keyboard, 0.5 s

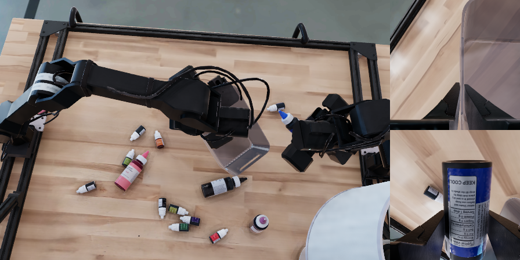R 264 800 335, -22 87 44, -63 21 -74, 32. L 33 764 390, 15 78 61, 55 45 -70, 3. Camera 912, 1 92 38, 100 -1 0

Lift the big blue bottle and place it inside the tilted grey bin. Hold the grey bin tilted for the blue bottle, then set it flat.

R> a69 r22 s26 i9 j15 x32 L> x3
